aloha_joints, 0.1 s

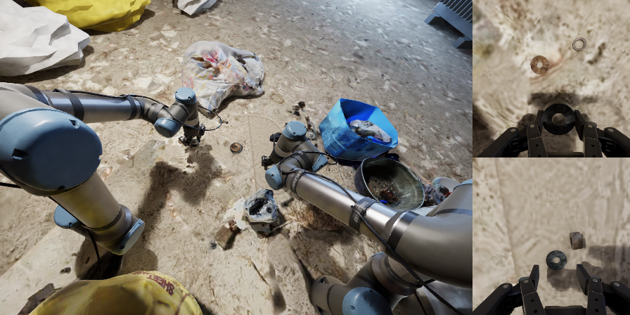R joints -40 -111 -108 -52 91 35, 454 -135 45, 0 0 -100, 26 -97 0, 60. L joints -97 -102 -120 -49 89 -67, 456 279 46, 0 0 -100, 87 -50 0, 50. Camera 1 0 850, 49 6 -87, 29 -95 10
[-1.693, -1.783, -2.090, -0.862, 1.551, -1.173, 0.57, -0.695, -1.930, -1.892, -0.901, 1.594, 0.608, 0.68]

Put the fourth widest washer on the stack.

[-1.734, -1.825, -2.027, -0.882, 1.552, -1.194, 0.46, -0.695, -1.930, -1.892, -0.900, 1.594, 0.608, 0.69]
